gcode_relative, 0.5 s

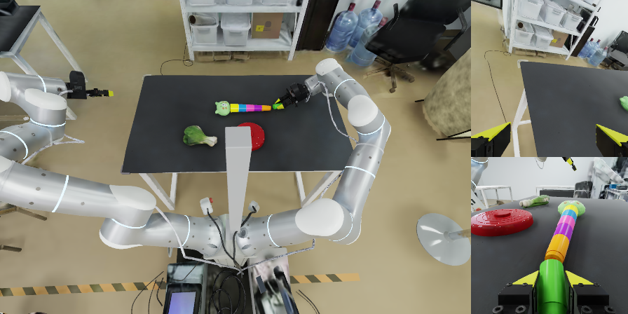R 720 -284 24, -27 86 -43, 95 30 0, 25. L 618 595 216, 57 -49 -66, -32 -87 37, 85. Camera -182 -13 1023, 49 -2 -87, -1 -100 1

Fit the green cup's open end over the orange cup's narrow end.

T1 G91 G1 X-1.0 Y12.0 Z-9.1 A0.0 B0.0 C0.0 S0.0
